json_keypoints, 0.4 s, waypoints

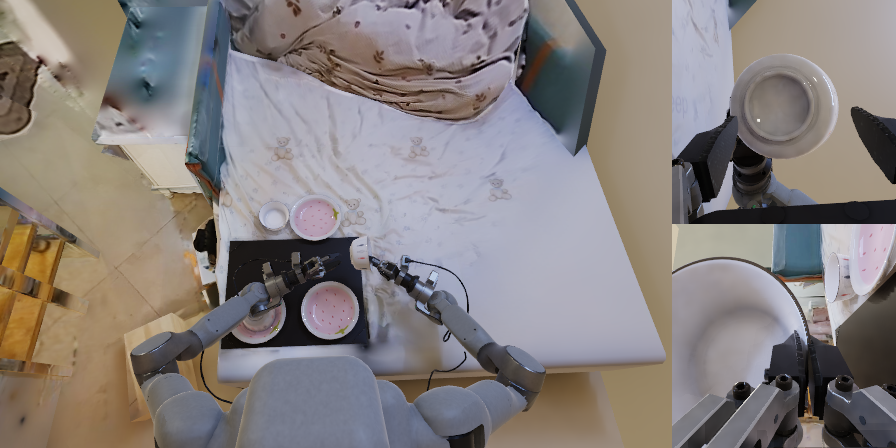R 501 -154 161, 57 82 -1, 1 -2 -100, 7. L 480 -59 208, 35 -93 11, -1 11 99, 73. Camera 60 -20 1367, 43 -3 -90, -4 -100 1
{"right": {"points": [432.9, -252.7, 162.5, 500.9, -153.7, 174.5, 501.1, -154.2, 147.7]}, "left": {"points": [437.9, 52.5, 195.5, 479.7, -53.9, 254.6, 480.5, -64.3, 162.1]}}

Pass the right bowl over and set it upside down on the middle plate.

{"right": {"points": [415.4, -249.9, 153.6, 484.0, -153.2, 174.4, 484.0, -150.9, 154.5]}, "left": {"points": [436.3, 43.8, 196.5, 477.1, -63.3, 255.2, 477.7, -73.2, 162.2]}}
